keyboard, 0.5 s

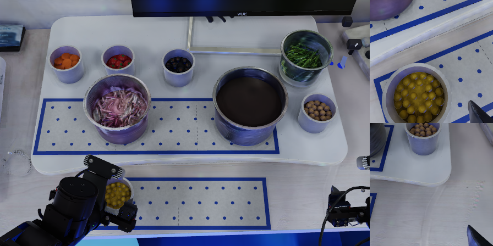R 320 725 283, -6 65 76, 100 0 8, 87. L -145 812 303, 27 71 64, 93 -2 -37, 87. Camera 857, 1 86 50, 100 -1 0

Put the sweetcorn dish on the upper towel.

R> a1 L> a9 f5 s8 e1 j1
